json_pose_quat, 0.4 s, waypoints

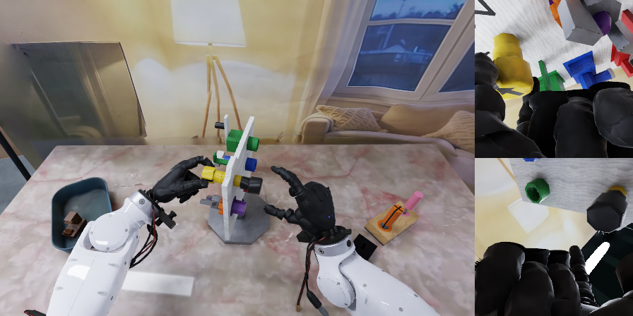R 448 -95 267, 26 96 2, -71 20 -68, 60, tips -33 -114 184, -29 -190 189, -18 -134 104, -4 -136 98, 14 -135 95. L 487 55 262, -14 -86 49, 96 -25 -17, 34, tips 7 129 196, 7 177 185, 1 131 108, 14 131 99, 30 132 94. Camera 91 -13 720, 71 0 -71, 1 -100 0
{"right": {"position": [0.448, -0.095, 0.267], "rotation": [0.685, -0.600, 0.365, 0.197], "gripper": 0.060, "thumb": [-0.033, -0.114, 0.184], "index": [-0.029, -0.190, 0.189], "middle": [-0.018, -0.134, 0.104], "ring": [-0.004, -0.136, 0.098], "little": [0.014, -0.135, 0.095]}, "left": {"position": [0.487, 0.055, 0.262], "rotation": [0.496, 0.350, 0.363, -0.707], "gripper": 0.034, "thumb": [0.007, 0.129, 0.196], "index": [0.007, 0.177, 0.185], "middle": [0.001, 0.131, 0.108], "ring": [0.014, 0.131, 0.099], "little": [0.030, 0.132, 0.094]}}

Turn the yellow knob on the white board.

{"right": {"position": [0.448, -0.095, 0.266], "rotation": [0.685, -0.600, 0.364, 0.197], "gripper": 0.061, "thumb": [-0.032, -0.115, 0.184], "index": [-0.028, -0.189, 0.189]}, "left": {"position": [0.489, 0.052, 0.261], "rotation": [0.538, 0.407, 0.293, -0.678], "gripper": 0.000}}
